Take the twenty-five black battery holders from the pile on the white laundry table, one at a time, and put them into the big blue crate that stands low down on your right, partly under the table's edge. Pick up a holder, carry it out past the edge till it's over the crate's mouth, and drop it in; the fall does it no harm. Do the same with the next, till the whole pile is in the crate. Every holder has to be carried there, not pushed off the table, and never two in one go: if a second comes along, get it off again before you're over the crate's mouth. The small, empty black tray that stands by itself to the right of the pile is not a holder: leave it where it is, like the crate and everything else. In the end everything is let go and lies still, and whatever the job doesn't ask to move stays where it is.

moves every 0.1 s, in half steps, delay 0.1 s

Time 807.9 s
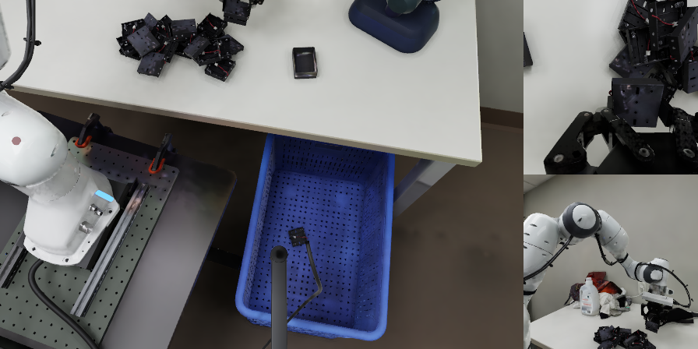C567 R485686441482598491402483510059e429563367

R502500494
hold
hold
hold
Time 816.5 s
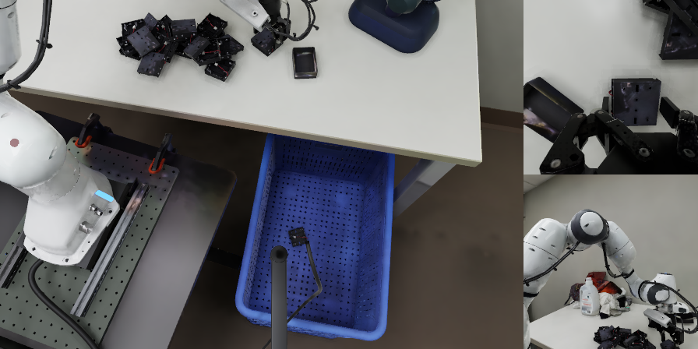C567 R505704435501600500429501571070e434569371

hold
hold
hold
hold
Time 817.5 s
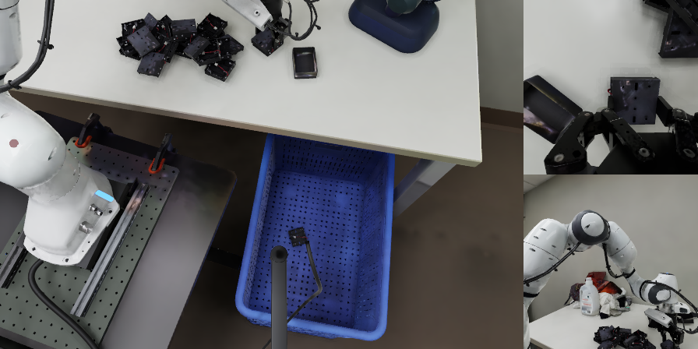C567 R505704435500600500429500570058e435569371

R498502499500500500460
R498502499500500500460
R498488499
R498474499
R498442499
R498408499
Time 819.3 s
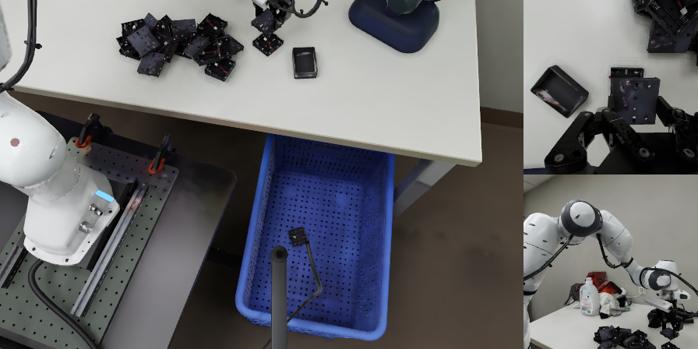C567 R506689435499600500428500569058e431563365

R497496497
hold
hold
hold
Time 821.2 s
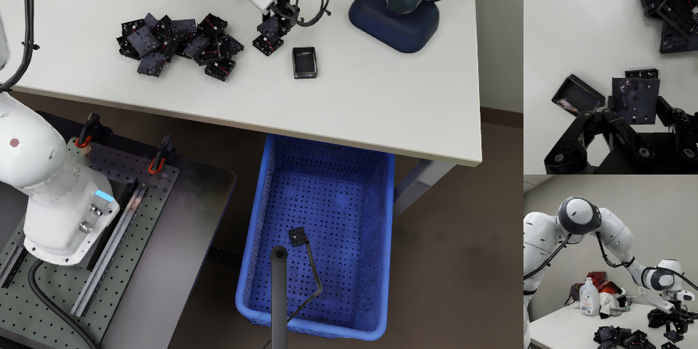C567 R513688424500600498439502579058e432562362

R597478243504582498490e511464411
R581474137505618497490e501452376
R537478248508586496490e490462409
R508482198511604496490e478458394
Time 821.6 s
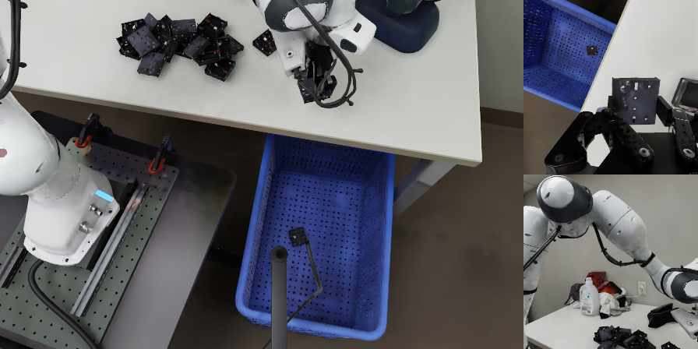C567 R534685368499600495491505599058e436557347

R483484250511592496490e473464407
R478490334511566496490e475472433
R481492425509536495490
R490494497509516495490
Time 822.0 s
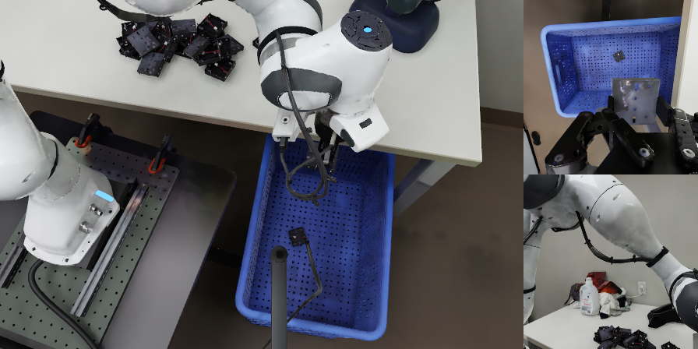C567 R533684333498600497527503596058e435553337

R497496526507508495490
R501498524505504497490
R503498518504504495490
R502498510504502495490
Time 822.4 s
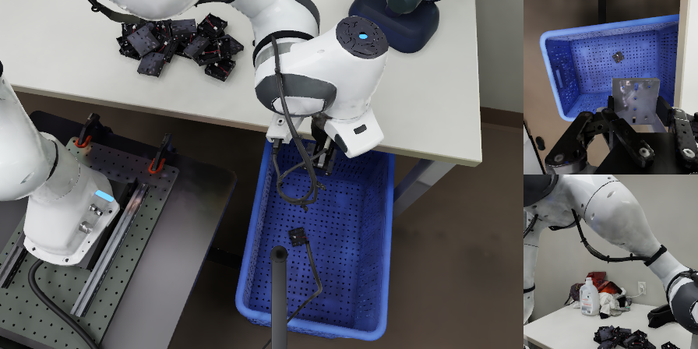C567 R532683336499600499530502595058e434553335

hold
hold
hold
hold
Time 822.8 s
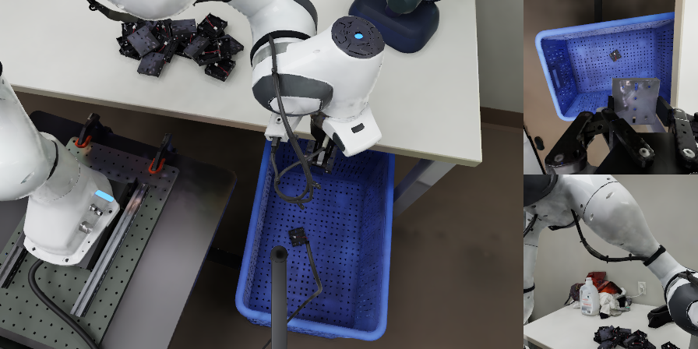C567 R532683337500600500531500595058e433552335

hold
hold
hold
hold
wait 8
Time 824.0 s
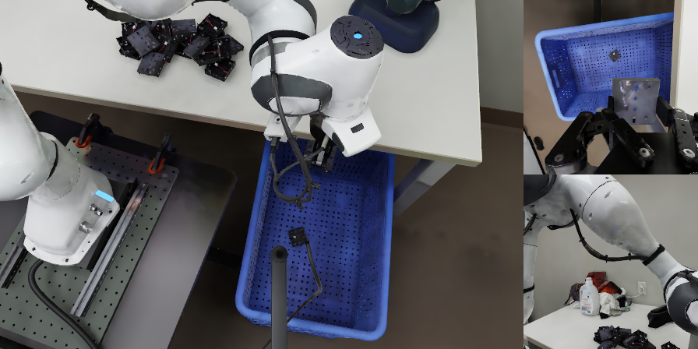C567 R532683337500600500531500595058e433552335

hold
hold
hold
R501500498500500500520
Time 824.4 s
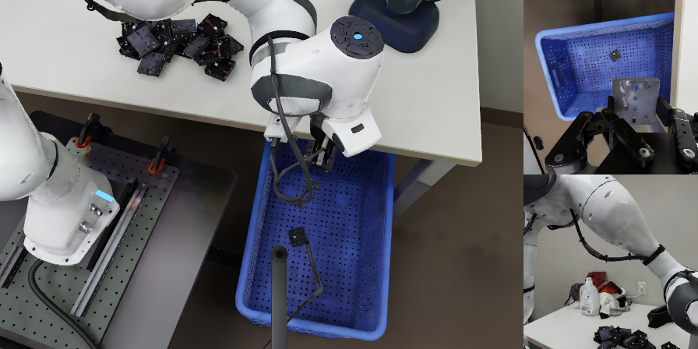C567 R532683337500600500530500595058e433552335

R501498498500500500520
R500498500500500500520
R502498501500500500512
hold
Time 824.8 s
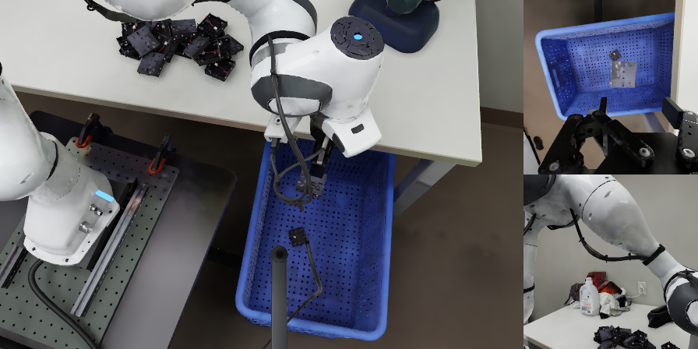C567 R532683337500600500530500595076e433552335

hold
hold
hold
hold
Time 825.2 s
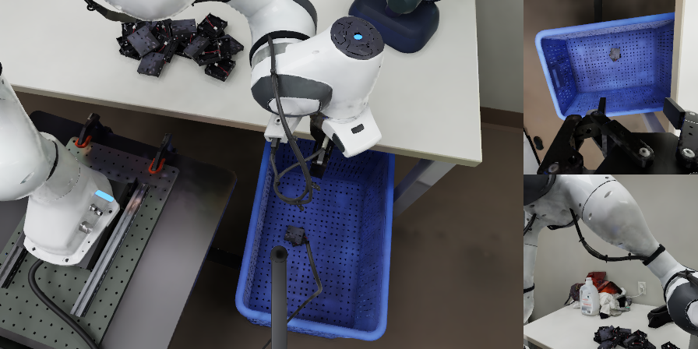C567 R532683337500600500530500595078e433552335

hold
hold
R498498522499498502500e499500504
R484498583497492503500e494500516
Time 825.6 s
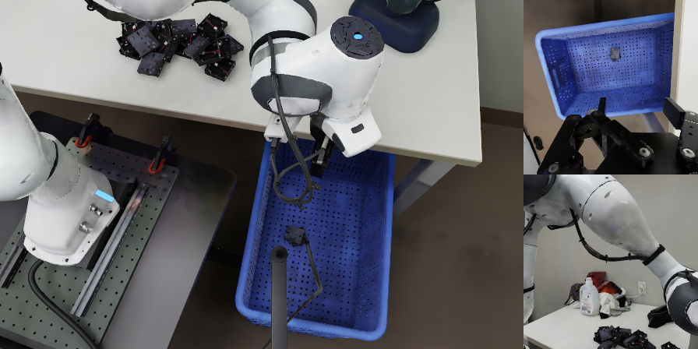C567 R532683337500600500530500595078e433552335

R458500667498482506500e485500534
R418500757494474508500e474498551
R424498709491480508500e476498542
R384494741488476508500e465498549
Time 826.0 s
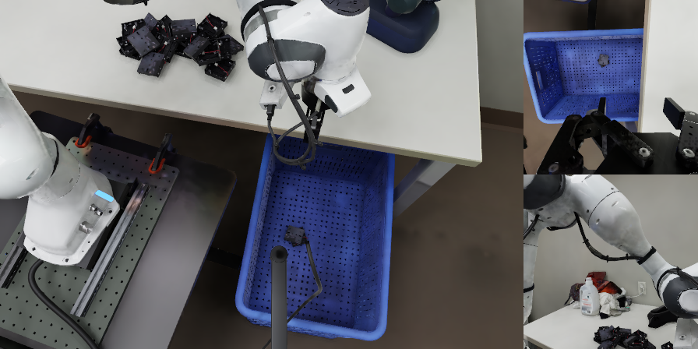C567 R527684361499600501519500598078e431552339

R339490756485472506500e455496551
R368490689486480504500e462496536
R320486712485476503500e450496542
R284484706483472499500e443496541
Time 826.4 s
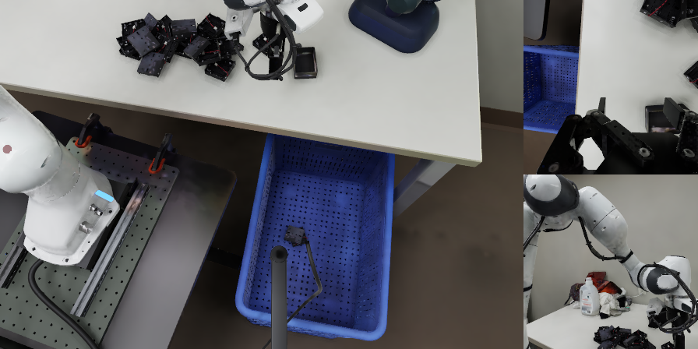C567 R506684400497600496503504600078e425552347

R332486644486480499500e454496527
R305484643485478496500e447496526
R304484616485480493500e449496521
R309482597485480490500e449496518
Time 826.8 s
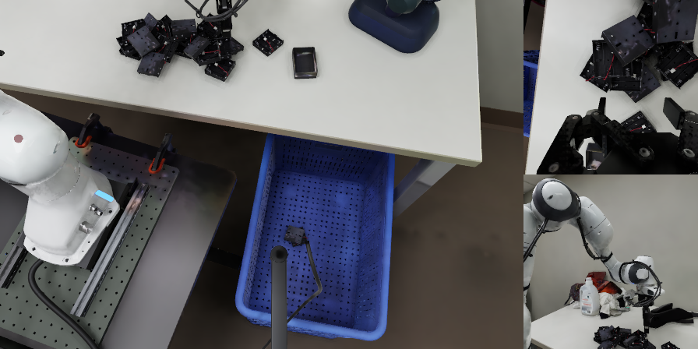C567 R476682428498600491488508599078e418552353

R348484569488486490500e460496511
R413488530491494492500e476496504
R474490500494502495500
R508494484493506496500
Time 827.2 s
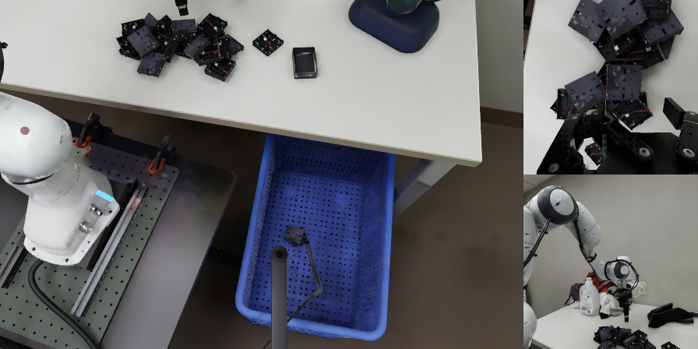C567 R452681441502599488478512597078e412551355

R515494481494506498500
R511494483494504498500
R507494485494504498500
R505494488495504496500
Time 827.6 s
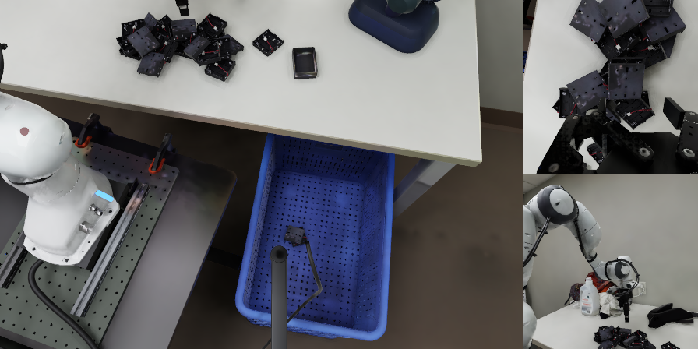C567 R453681440502599487479513597078e413551355

R501496493
R498498496
hold
hold
